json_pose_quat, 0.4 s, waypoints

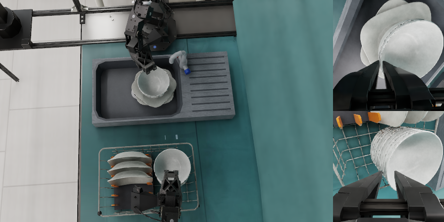R 33 -225 180, 4 39 -92, 8 92 39, 17. L -42 248 103, 15 -23 -96, 48 -83 28, 3. Camera 14 -285 1275, 2 29 -96, 100 -6 0
{"right": {"position": [0.033, -0.225, 0.180], "rotation": [0.010, 0.041, 0.979, 0.201], "gripper": 0.017}, "left": {"position": [-0.042, 0.248, 0.103], "rotation": [0.133, 0.957, 0.255, 0.041], "gripper": 0.003}}

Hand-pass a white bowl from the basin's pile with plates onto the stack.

{"right": {"position": [0.030, -0.229, 0.218], "rotation": [0.010, 0.041, 0.978, 0.204], "gripper": 0.020}, "left": {"position": [-0.043, 0.248, 0.119], "rotation": [0.132, 0.956, 0.257, 0.041], "gripper": 0.000}}
